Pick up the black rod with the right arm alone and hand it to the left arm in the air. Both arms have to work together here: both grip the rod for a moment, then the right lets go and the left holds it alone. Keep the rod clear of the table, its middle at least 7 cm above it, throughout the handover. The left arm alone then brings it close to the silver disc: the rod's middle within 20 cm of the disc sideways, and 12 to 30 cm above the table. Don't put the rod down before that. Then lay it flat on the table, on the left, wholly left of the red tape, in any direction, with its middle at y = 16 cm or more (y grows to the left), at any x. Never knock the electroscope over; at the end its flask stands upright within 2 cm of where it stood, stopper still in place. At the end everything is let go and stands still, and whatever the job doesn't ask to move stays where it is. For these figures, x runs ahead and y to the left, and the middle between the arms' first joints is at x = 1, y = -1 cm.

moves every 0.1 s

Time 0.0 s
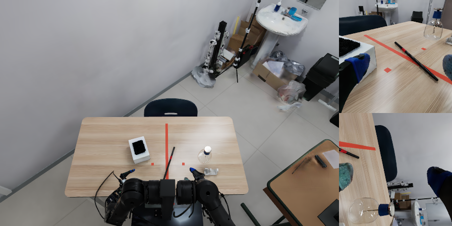C555 R534778344448510585522406525093e575738262 L465805347570491571571497429093e444766283

R500500504499499498500 L502500501499500501500
R500501507498498497500 L503499503499500503500
R500501517497494492500 L507497505498501506500
R500502526495491487500 L510496507496500509500e491489489
R500507532496490485500e517521524 L513495508496500510500e489487488
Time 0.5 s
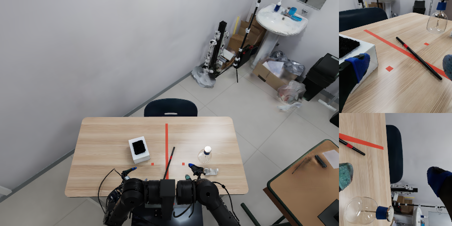C555 R534781351443524578506406534093e579741267 L468805350571502571571500429093e443764281

R498513533496490486500e515526530 L514497505494503511500
R499510522498494491500 L508497502497502507500
R497513520497493491464 L507495504498500506463
R494521522494492488464 L509497506496500509463e490490497
R496513521497494490476 L509495505498500506476e487490500
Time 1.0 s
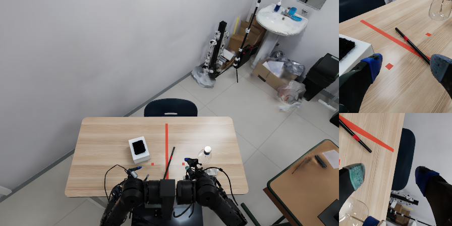C555 R532788363439541568483409539061e584751281 L473804354570517569569505428060e441761278

R494514521497493491494 L509497503497502507495
R491521524494491489500 L509499505495501510500
R494514522497494491500 L509494506497501506500
R493514522497494491500 L508494506497501506500e490494504
R491521523494491488500 L510497507496501509500e488493506
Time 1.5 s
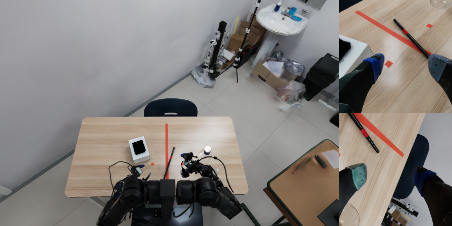C555 R529797373441557557462418542058e584758296 L477804356568533565567507426057e438758278

R493514522497493491500 L510495505498502507500
R493514522496494491500 L509494508498501506500
R491521523493492488500 L510496509496500508500
R492513522496494491500 L510493508498501506500e494499509
R493514522496494491500 L511493509499501506500e493500511
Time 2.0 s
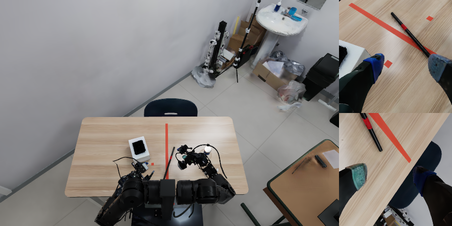C555 R526804384447571547443429542058e580762314 L481804359564547561564510424057e436758281

R490522523494491488500e492494546 L511496509497501509500
R492515520496493491500e496491539 L509493509499501506500
R495515514496493489500 L511492510498500506500
R492522508494491487500 L513495511496500509500
R486526503492489485500 L517490514497501509500e504512520
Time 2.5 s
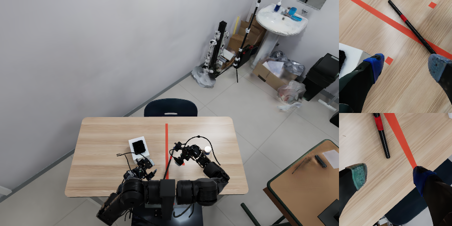C555 R521814391457584532424447538058e574760330 L485804362556562555561514422057e436761286

R489522502493491486500 L515490514497501508500e504511522
R493515501496494491500e490490523 L511491511499501505500
R495513500497495492500e493488521 L510492510500500503500
R497512501497494491500 L509495508499500504500
R496511502497495492500 L509494507499500503500
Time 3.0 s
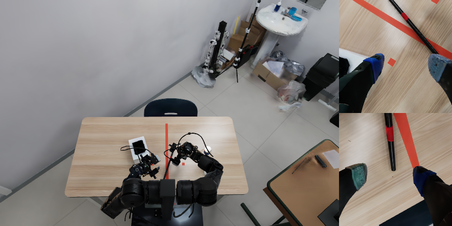C555 R519821391468592523414462534058e568757340 L489803366549571550558517420057e437765293

R494509500497495494500 L508493507499500502500
R496508500498496495500 L507494505499500502500
R497508500498497495500 L507495505500500502500
R496507500498497495500 L507495505500499502500
R496507499498496495500 L507495505499499502500
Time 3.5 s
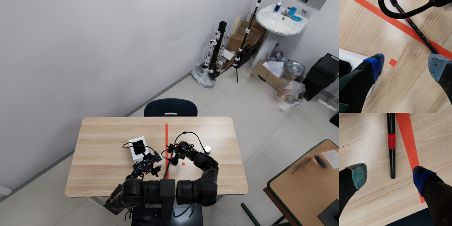C555 R516825391476595517409471529058e562756344 L491802368544576548557518419057e440767298

R498505500498497496500 L506495504
R499503500 L504496503
L502498501
L502498501
L502498501
L502498500
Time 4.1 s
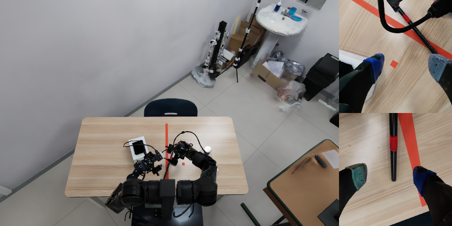C555 R516826390478596515408474529058e560756345 L492801369544576548556518420057e441768299

hold
hold
hold
hold
R498505501501500500469
R496510501501500500469
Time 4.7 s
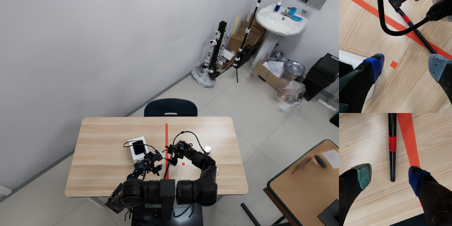C555 R516827391478596516407474528038e559756345 L492801369544576548557518420057e441768299

R495516501500500500481
R496518500
R498517500
R499511500
R500509500
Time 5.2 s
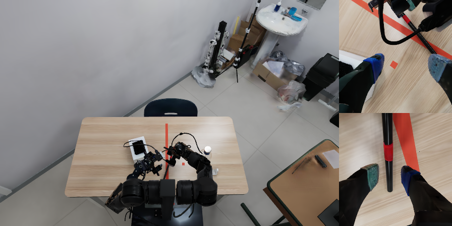C555 R513833392478596516407474528028e553758345 L492800369544576548557518420057e441768299

R499509500
R499510499
R499509499
R500509500
R500507500
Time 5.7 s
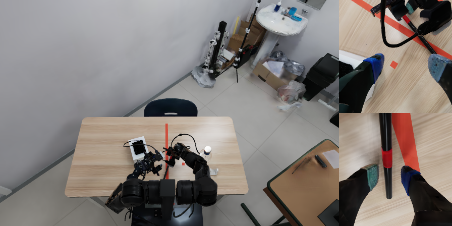C555 R513837392478596516408474528028e548758345 L492801369544576548557518420057e441768299

R500506499
R500504499500500500473
R500502499500500500473
R500502499500500500486
R500501499500500500491
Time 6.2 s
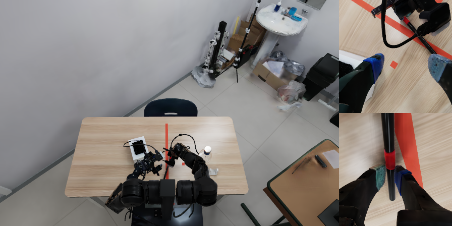C555 R512838392478596516408474528011e547758345 L492801369544576548557518420057e441768299

R500501499500500500491
R501502499500500500491
R501502499
R501501498
R501501499
R499501498
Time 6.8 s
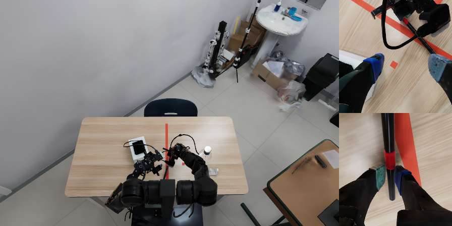C555 R512838392477596516407474527011e547758345 L492801369544576548557518420057e441768299

hold
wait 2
R500497499
R500492499
R501479501501502502491
R502466504502504504491
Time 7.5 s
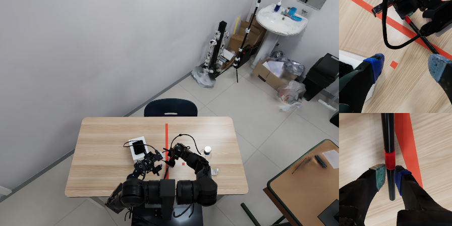C555 R513834391478596516408474530011e553758344 L492801369544576548557518420057e441768299

R503461505504509508491
R503461505506513511491
R505463502507515512491
R506464502507515512491e537484493
R509466503509513509491
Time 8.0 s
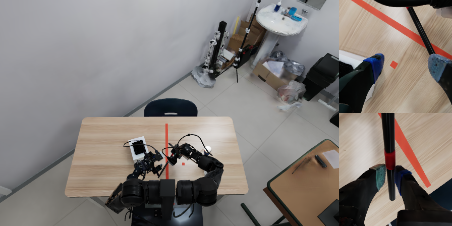C555 R517818391467590530424456548011e570756340 L492801369544576548557518420057e441768299

R508466505510514510491
R507476502509515511491
R507485500509515510491
R507492500509514509491
R506494502509513508491e509500488
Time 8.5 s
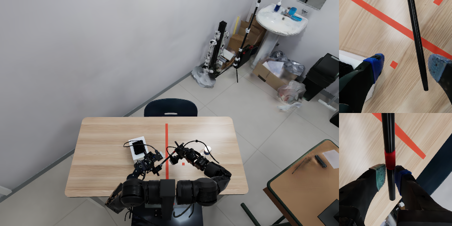C555 R521810392464578551447438557011e578757330 L492801369544576548557518420057e441768299

R506496502507511506491e508496495
R506496502506508504491
R504495503506508504491
R503497502504505503491
R501496503502502502491
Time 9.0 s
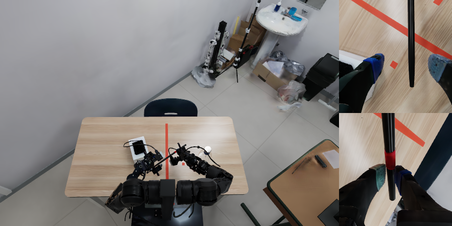C555 R523810391466572561458431559011e580758327 L492801369544576548557518420057e441768299

R501495505
R501495505
R501495504
R501495504
R500496503
R499498502
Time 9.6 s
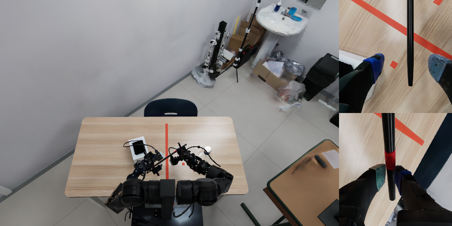C555 R523810392466571561459430559011e580757327 L492801369544576548557518420057e441768299

R499498502
R500498502
R500499501
hold
hold
L505508503500500500473
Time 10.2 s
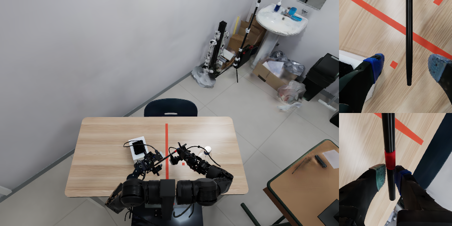C555 R523809392466571562459430558011e580757327 L493801369544576548557518420052e441768300

L510515504500499500473
L509512504500499500484
L509508506
L507508508
L507509507
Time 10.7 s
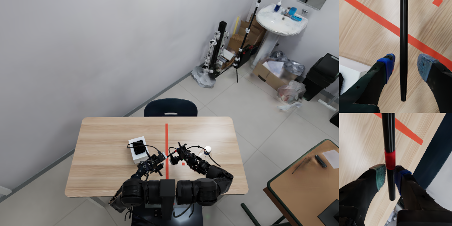C555 R523809392466571562459430558011e580757327 L497807370544576548557517420031e445770301

L506506507
L505505507501499500500
L504504506
L503503504
L503503505
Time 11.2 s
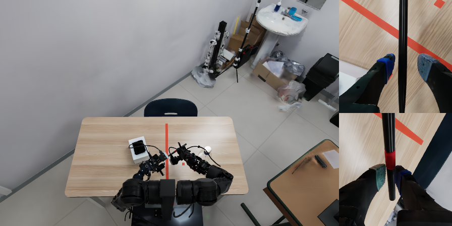C555 R523809392466571562459430558011e580757327 L499810372544576548558517420031e447771302

L503504506
L503503506
L502500504501500500470
L501499503501500500470
L500499503501500500483
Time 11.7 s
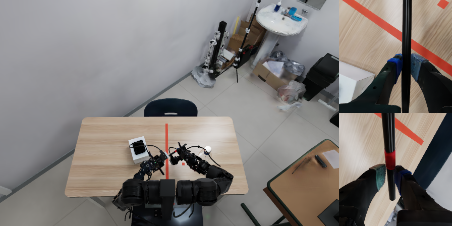C555 R523809392466571561459430559011e580757327 L499811373543576549558518421010e448772303

L501499502500500499491
L501499502500500499491
L501499501500500500491
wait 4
R500500499500500500540
R500500499500500500540
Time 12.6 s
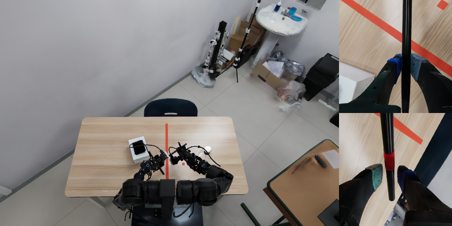C555 R523809392467571562459430558028e580757327 L499811373543576549558518421010e448772303

R500501499500500500532
R501501500500500499512
hold
hold
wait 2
R502497496
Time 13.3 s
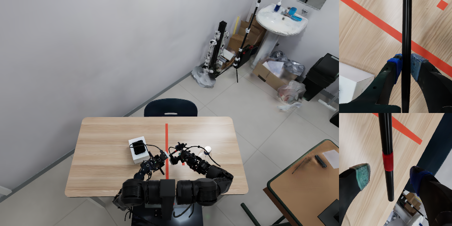C555 R523809392466571562459429558050e581757327 L499811373543576549558518421010e448772303

R504492492
R512488483
R518486475
R517489476
R518494478 L506497503499501499491
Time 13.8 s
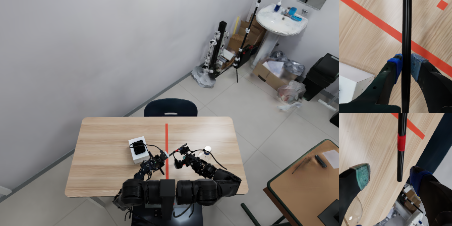C555 R530804384467571562458430558050e589751321 L500811374543576549558518421010e449772304

R522500476 L513494506498502498491
R528504473 L518490509498502498491
R516502483 L513492507
R515503484 L519489510499502497491
R517503481 L527487512496503497491
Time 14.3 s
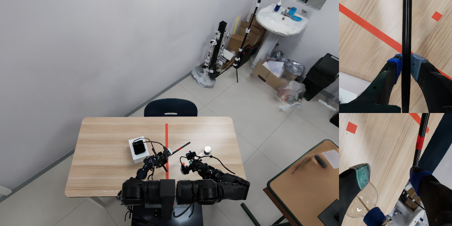C555 R540804375467570563460429557050e595743314 L506808377546577544556513418010e453773310

R525508475 L534482517496504495491
R517506483 L535480518497504495491
R507503490 L530482516498503496491
R503500496 L526484512498503497491
R503501496 L521488509498502498491e507493522
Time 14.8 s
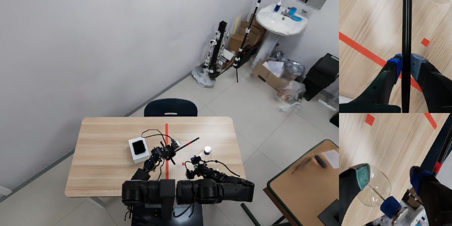C555 R547806370467570563459429558050e598737311 L519801384552577537553505415010e462773321

R502501496 L517490508499502498491e502492520
R501501497 L508494506
R500501498 L505495506500500499491
L507496504
L509495504499501499491
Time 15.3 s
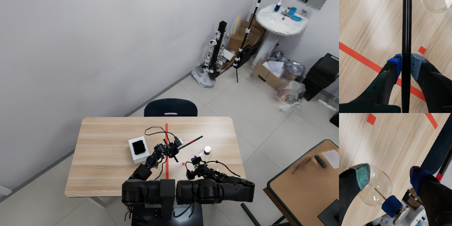C555 R547806369467571563459429558050e598737311 L523799386554577535551504414010e463771327

L509495504498501499491e499493513
L508495504e497493513
L505495505
L503497505500500499491
L502499502
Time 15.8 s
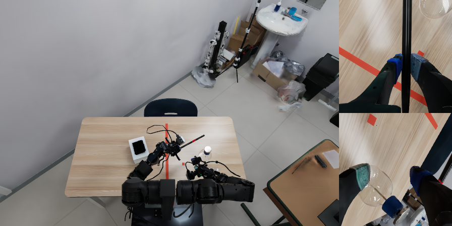C555 R547806369467571563459429558050e598737311 L526797388555577533551501414010e464769331

L502499501
L502498500
L502498500
L502499500
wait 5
L493502497
